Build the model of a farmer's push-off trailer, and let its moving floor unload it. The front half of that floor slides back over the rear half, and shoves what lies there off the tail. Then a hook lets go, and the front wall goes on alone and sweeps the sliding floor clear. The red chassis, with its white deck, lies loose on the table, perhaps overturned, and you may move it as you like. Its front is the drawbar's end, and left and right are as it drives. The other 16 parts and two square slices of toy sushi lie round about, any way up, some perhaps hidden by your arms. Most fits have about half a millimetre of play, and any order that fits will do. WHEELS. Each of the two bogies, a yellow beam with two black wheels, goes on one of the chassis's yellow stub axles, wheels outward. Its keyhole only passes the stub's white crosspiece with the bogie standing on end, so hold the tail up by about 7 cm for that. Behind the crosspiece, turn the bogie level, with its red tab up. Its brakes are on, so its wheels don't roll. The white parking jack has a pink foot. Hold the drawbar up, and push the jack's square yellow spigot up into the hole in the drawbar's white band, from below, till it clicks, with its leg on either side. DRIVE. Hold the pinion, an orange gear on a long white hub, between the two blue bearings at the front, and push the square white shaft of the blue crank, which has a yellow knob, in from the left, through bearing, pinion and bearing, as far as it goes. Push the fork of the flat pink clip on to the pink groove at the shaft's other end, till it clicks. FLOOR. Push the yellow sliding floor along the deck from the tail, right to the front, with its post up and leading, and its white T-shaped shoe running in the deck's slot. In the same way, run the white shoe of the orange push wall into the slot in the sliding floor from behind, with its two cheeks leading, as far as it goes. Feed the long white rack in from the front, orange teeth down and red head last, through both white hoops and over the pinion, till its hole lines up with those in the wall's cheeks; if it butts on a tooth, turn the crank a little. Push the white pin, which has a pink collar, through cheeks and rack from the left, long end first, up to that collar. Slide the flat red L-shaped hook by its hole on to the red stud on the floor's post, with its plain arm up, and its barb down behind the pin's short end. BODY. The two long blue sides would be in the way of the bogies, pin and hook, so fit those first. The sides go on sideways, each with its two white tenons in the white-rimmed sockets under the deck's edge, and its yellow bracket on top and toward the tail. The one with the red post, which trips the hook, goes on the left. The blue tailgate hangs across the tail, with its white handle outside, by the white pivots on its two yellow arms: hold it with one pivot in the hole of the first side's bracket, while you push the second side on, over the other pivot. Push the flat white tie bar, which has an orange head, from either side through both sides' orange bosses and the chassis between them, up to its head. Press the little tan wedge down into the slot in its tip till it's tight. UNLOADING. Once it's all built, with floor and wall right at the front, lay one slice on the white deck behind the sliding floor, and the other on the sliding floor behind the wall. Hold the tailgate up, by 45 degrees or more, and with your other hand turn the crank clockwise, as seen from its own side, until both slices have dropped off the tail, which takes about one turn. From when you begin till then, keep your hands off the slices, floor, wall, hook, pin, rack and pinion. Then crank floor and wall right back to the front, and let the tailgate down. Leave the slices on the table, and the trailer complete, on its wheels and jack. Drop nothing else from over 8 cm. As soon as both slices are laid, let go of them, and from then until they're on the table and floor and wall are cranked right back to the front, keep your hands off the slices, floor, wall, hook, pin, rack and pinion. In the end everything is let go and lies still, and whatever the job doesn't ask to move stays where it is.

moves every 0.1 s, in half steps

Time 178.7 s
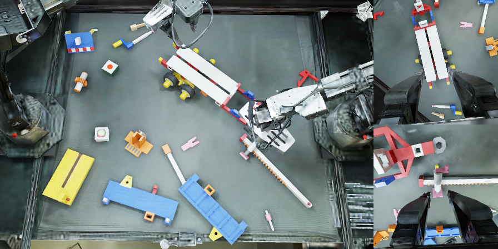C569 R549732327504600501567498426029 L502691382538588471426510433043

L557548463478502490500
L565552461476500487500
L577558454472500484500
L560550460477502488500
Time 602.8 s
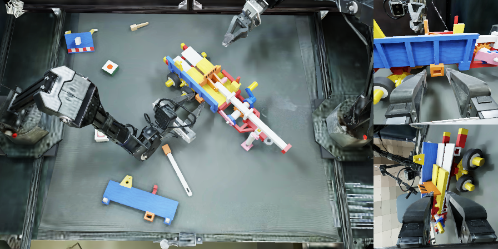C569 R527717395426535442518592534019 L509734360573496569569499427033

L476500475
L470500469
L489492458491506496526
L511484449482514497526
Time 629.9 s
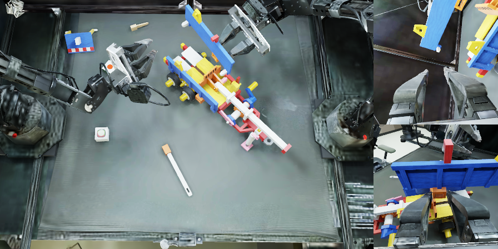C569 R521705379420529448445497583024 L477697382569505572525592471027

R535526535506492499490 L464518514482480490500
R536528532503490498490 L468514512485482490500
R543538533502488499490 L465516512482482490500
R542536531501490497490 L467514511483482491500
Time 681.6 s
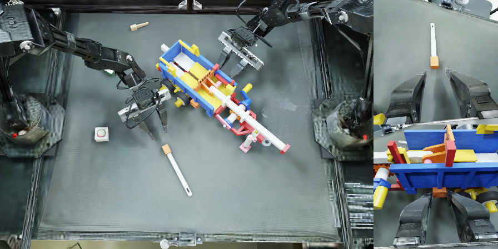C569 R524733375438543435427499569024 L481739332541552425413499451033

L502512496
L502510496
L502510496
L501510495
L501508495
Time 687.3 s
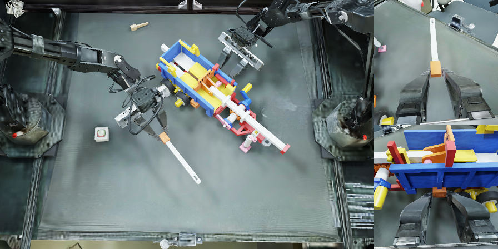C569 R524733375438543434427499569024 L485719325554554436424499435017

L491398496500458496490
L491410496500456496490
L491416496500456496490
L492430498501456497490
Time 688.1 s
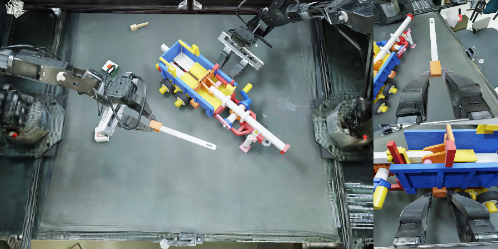C569 R524733375438543434427499569024 L481694323579554471467496406017

L500486504510480497490
L502488503509482495490
L501490502510482497490
L504486500509484495490
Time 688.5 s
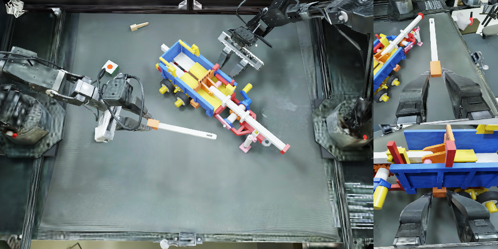C569 R524733375438543434427499569024 L480693324582555483482497402017

L503492501510476494490
L501494502510468494490
L499500498510462494490
L500506500513458495490
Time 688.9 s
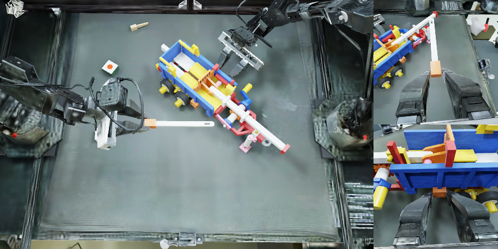C569 R524733375438543434427499569024 L478693324584554502505497400017

L503516498513460495490
L503524501511460496490
L502538499510458497490
L499546498508458498490
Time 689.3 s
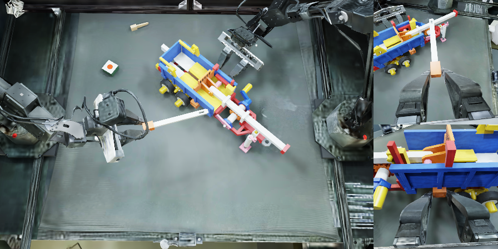C569 R524733375438543434427499569024 L477699325581553526531500405017

L500558496508458498490
L498568497506458499490
L499576498507460500490
L498578497507464500490
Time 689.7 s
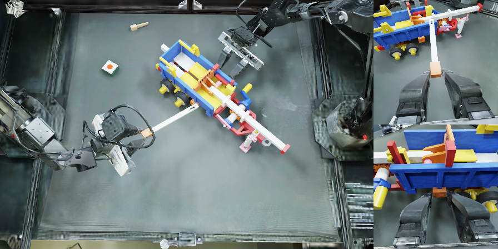C569 R524733375438543434427499569024 L475711324572551547555501416017

L499562498506472499490
L498564497504476500490
L499566498504476500490
L497566499503478501490
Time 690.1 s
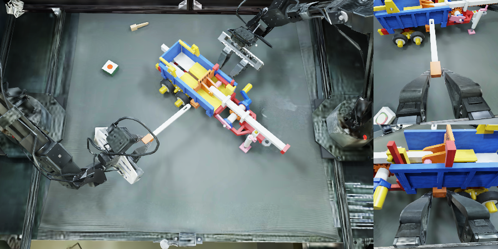C569 R524733375438543434427499569024 L474721324564550558566501425017

L500554500504482500490
L502546499503486501490
L502540499503490501490
L502534499503492501490
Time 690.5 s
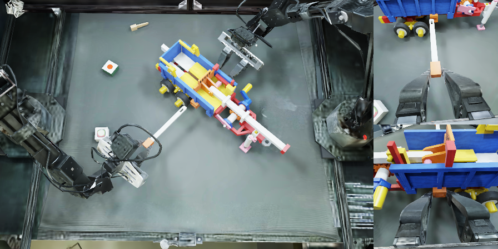C569 R524733375438543434427499569024 L474730324558550564573501432017

L502522499
L504516502
L508514505
L510514508
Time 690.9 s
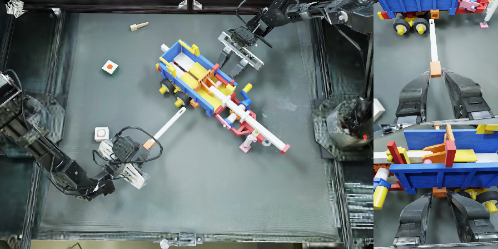C569 R524733375438543434427499569024 L474733324558550565574501433017

L511514510
L512516516
L511514514
L507508512
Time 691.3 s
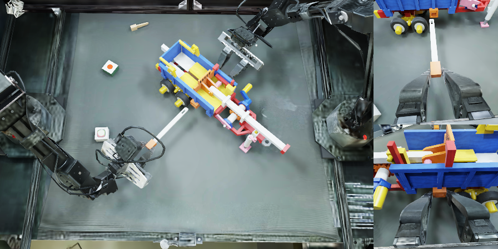C569 R524733375438543434427499569024 L475735325558550564574501433017

L503506510
L502504508
L502506508
L502504508
L502502508
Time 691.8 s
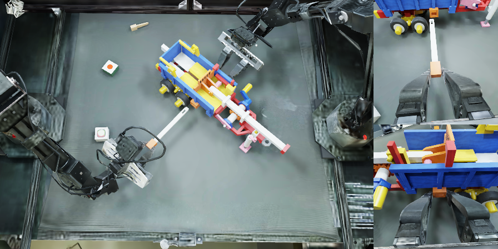C569 R524733375438543434427499569024 L475735325558550565574502433017

L500500504
hold
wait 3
L502496496497500499490
L502492492493502497490
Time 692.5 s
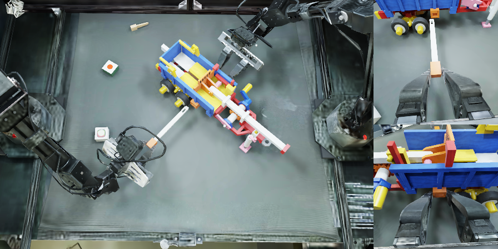C569 R524733375438543434427499569024 L476735326558549565574502433017

L503490489492502495490
L506488494492502495490
L508488498493504497490
L511488503495502496490
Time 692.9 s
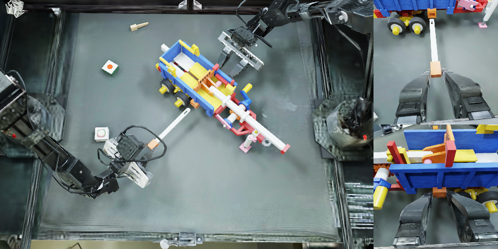C569 R524733375438543434427499569024 L477735325559550563573499432017

L511490510
L508492509
L507494508
L502494503
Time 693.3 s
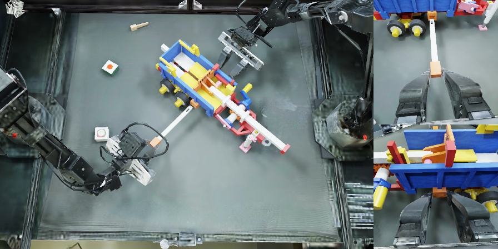C569 R524733375438543434427499569024 L478734326559550563573499432017

L500494500
L500494500
L500494500
L500494500
L500494500
hold
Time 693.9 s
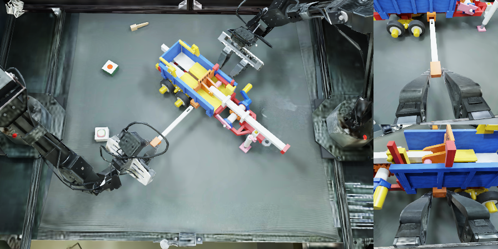C569 R524733375438543434427499569024 L478734326560550562573498432017

hold
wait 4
L501500502
L503500505
L504500507
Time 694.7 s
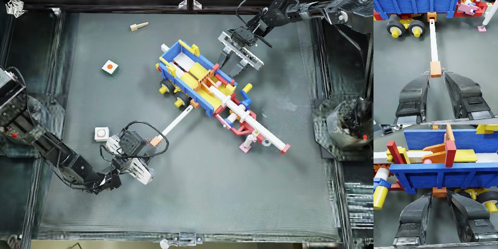C569 R524733375438543434427499569024 L478734327560550562573497432017

L504500507
L506500506
L505500504
L509500507
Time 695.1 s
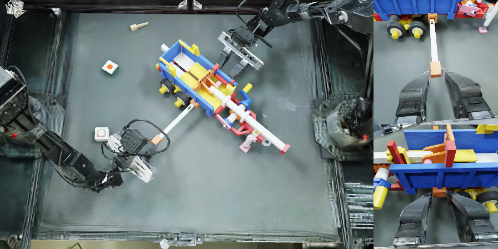C569 R524733375438543434427499569024 L479734328560550562573497432017

L510500508
L511500510
L512498512
L511500514
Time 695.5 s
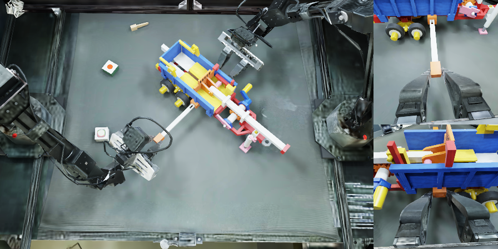C569 R524733375438543434427499569024 L480734329560550562573497432017

L513500513
L513500513
L512500512
L514500512
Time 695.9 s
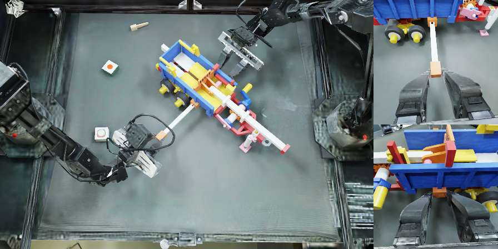C569 R524733375438543434427499569024 L482734331560550562573497432017

L514502512
L514500512
L514500512
L512500512
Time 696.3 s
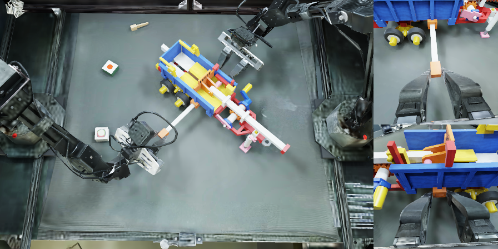C569 R524733375438543434427499569024 L484734333560550562573497431018

L511500507
L512500509
L512500509
L512502509
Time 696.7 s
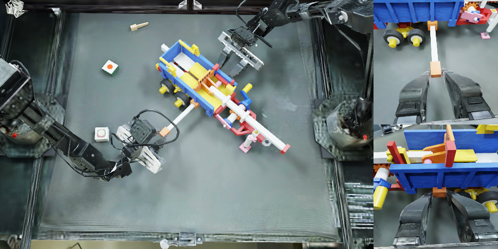C569 R524733375438543434427499569024 L485734334560550562573497431018

L510500506
L508502505
L507500503
L507500503
L505502504
L505502501
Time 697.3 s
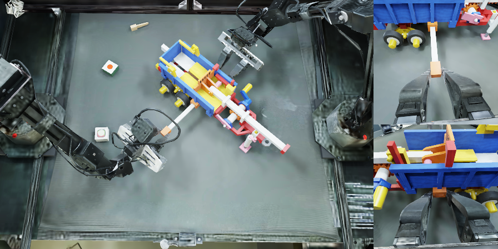C569 R524733375438543434427499569024 L485734334560550562573497432018

L504502502
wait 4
L499500503
L502500503
L507498508
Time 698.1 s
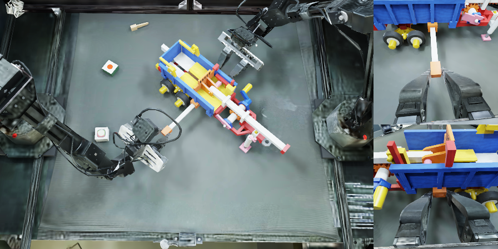C569 R524733375438543434427499569024 L486734335560550562573497432018

L510500513
L508500509
L509500511
L510500513
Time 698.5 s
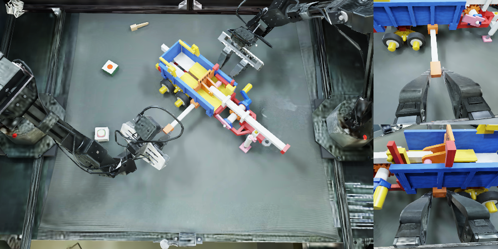C569 R524733375438543434427499569024 L487734336560550562573497432018

L512500512
L512500512
L512500512
L510500513
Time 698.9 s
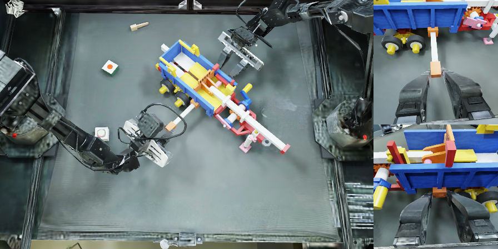C569 R524733375438543434427499569024 L489734338560550562573497432018

L513500513
L513500513
L512500512
L512502512
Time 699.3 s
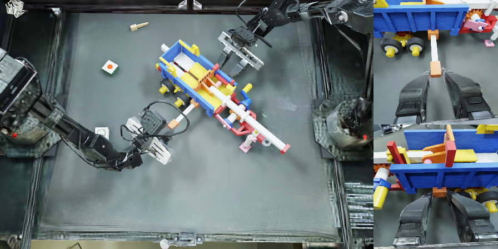C569 R524733375438543434427499569024 L490734340560550562573497432018

L513502513
L514500515
L500500500
L500500500
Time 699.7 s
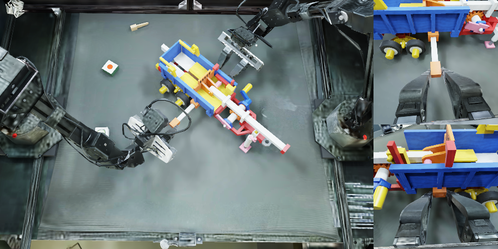C569 R524733375438543435427499569024 L491734341560550562573497432018

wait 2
L502502499
L503500501
L506502506
L511500510
L509500511
L513500513
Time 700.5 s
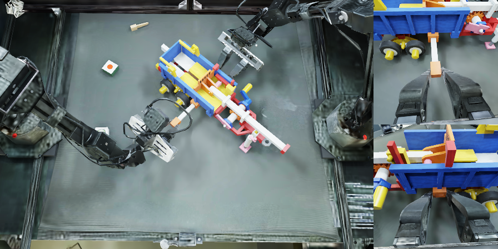C569 R524733375438543435427499569024 L492734341560550562573497432018

L515500517
L514500515
L514500515
L500500500
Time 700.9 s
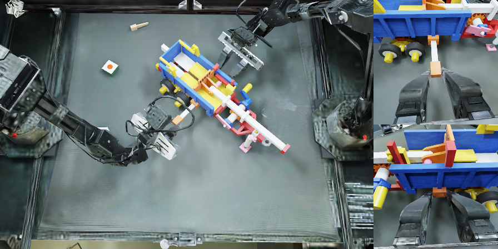C569 R524733375438543435427499569024 L493734342560550562573497432018

L500500500
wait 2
L500500500
L502498503
L504498507
L510498508
L512500512
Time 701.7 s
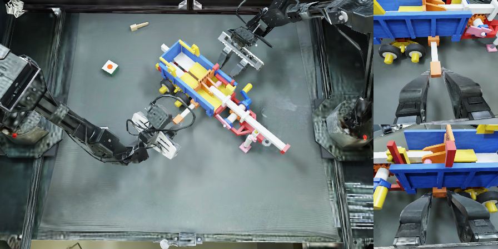C569 R524733375438543435427499569024 L494734343560550562573497432018

L515500514
L512500512
L511500514
L513500513
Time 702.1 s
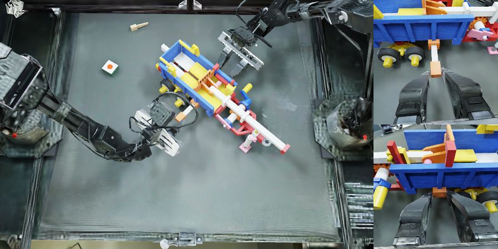C569 R524733375438543435427499569024 L496734345560551562573497432018

L512500512
L513500513
L514500512
L512500512
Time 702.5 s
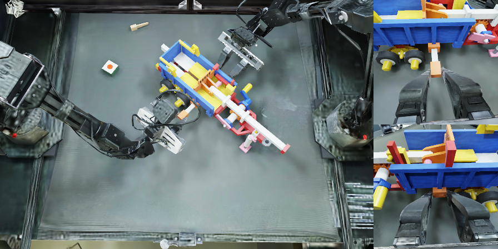C569 R524733375438543435427499569024 L497734347560551562573497432018

L513500513
L514502515
L514500515
L514500515
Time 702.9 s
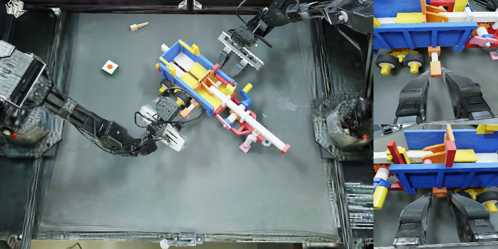C569 R524733375438543435427499569024 L499734348560550562573497432018

L515500514
L512502512
L512500512
L513500513
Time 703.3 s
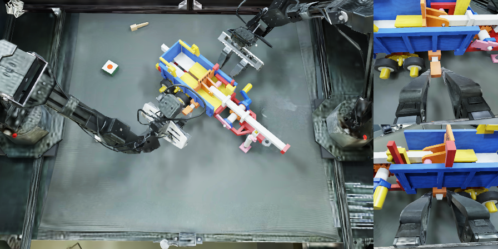C569 R524733375438543435427499569024 L501734350560550562573497432018

L513500511
L510502508
L509500507
L507502508
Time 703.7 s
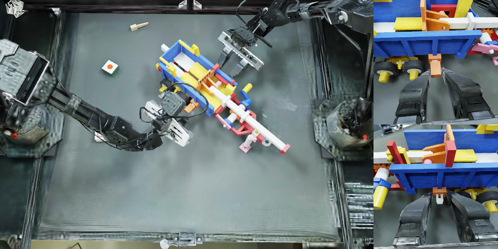C569 R524733375438543435427499569024 L502734352560550562573497432018

L507502508
L510500508
L509500507
L507500508
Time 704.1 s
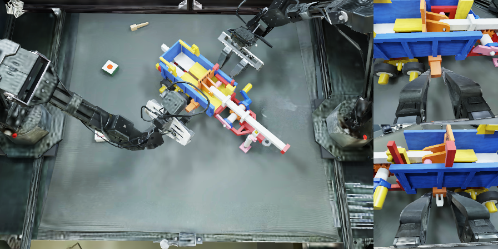C569 R524733375438543435427499569024 L503734352560550563574497432018

L508500505
L500500500
L500500500
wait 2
R500500500500500500514 L500502500500500500514
R501500502500500500510 L502500499500500500510
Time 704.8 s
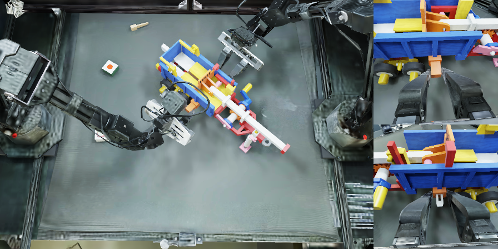C569 R524733374438543434427499568029 L503734353559550563574497432023

R500500500500500500508 L502500499500500500508
R503500505 L501498495
R504500507 L502500496
R504500507 L501498495
R503500505 L502496496
R503500505
R502500503 L501498495
R500498504
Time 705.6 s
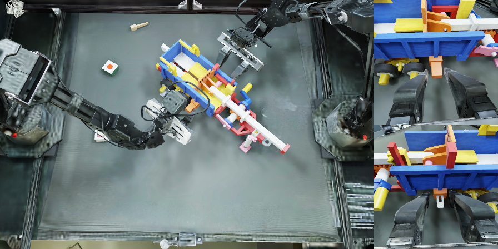C569 R524733374438543434427499568033 L503734353559551563574497433027

R501500502
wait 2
L493494492
L486490488
L478480476
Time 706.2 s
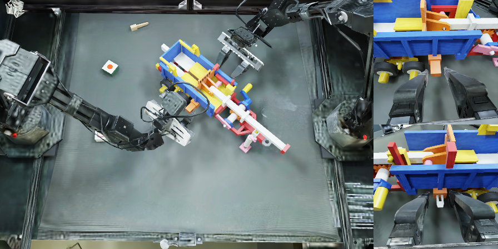C569 R524733374438543434427499568033 L502733351559550563574497433027

L472474472
L467462484499502503492
L469450500499502505492
L473434521495504508495
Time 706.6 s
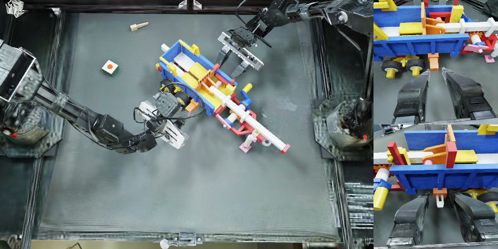C569 R524733374438543434427499568033 L499726348560552561572498431020

L474428534493504511500
L473420553489502513500
L472414563488502514500
L474406569485504514500
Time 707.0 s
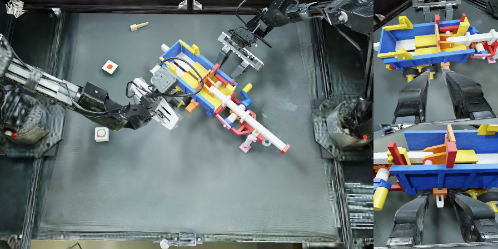C569 R524733374438543434427499568033 L494712356556561556569503428020

L474400574483506515500
L471400580481506516500
L471404585480506517500
L468414591478506518500
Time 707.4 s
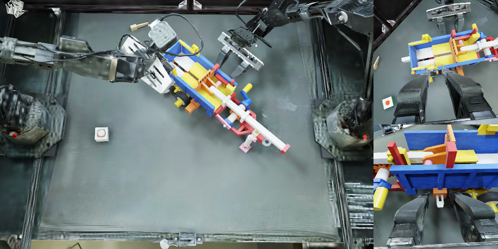C569 R524733374438543434427499568033 L489698368551571548564506423020

L465422598477508521500
L468442591479506520500
L472462582480506517500
L477478574481506518500
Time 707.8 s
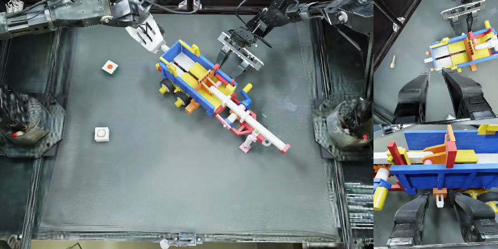C569 R524733374438543434427499568033 L482686385541584535557506418020

L486490550487504510500
L487502552488504512500
L485512560488508514500
L479518578485506518500
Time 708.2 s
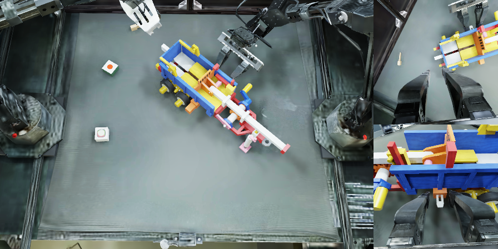C569 R524733374438543434427499568033 L478687395534590527552505415020

L484512559488500512500
L487522552490502511500
L487534552489508513500
L480542568486506515500
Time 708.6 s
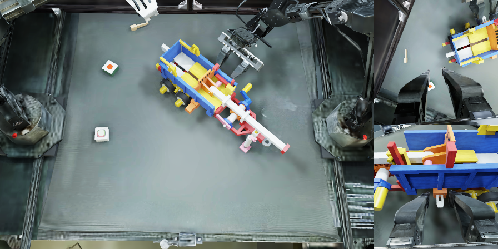C569 R524733374438543434427499568033 L475691404526595519548504412020

L485530553492502510500
L486534550492502510500
L489544548492506510500
L483556557489506513500
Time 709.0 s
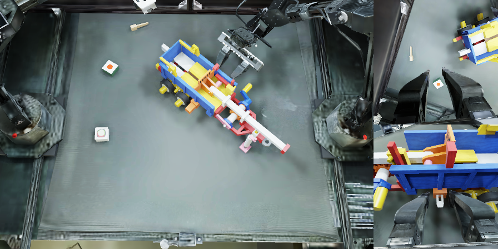C569 R524733374438543434427499568033 L472697411520597514545504411020

L487536548492500507500
L489540544492500507500
L490550546493504509500
L485562553492504510500
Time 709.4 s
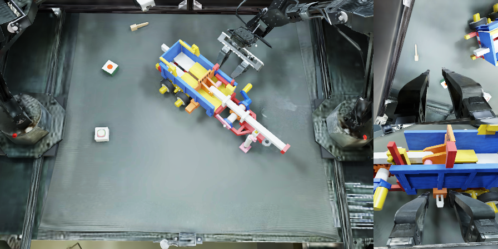C569 R524733374438543434427499568033 L469707419512599508542502409020

L487544540494502506500
L487544540494502506500
L490552541495502508500
L487564545492502510500
